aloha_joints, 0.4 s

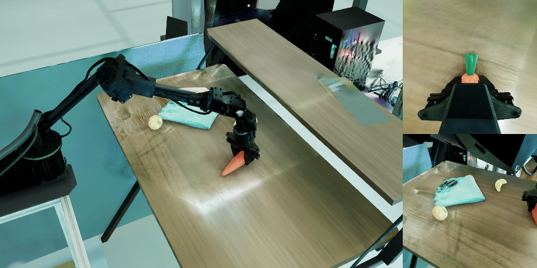R joints -22 50 -33 5 66 -45, 451 -165 17, 14 3 -99, 36 -93 2, 27. Camera 60 -797 692, 31 71 -63, 92 -40 0
[-0.376, 0.870, -0.571, 0.091, 1.146, -0.791, 0.48]

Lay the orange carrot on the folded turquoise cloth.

[-0.358, 0.765, -0.571, 0.083, 1.251, -0.762, 0.00]
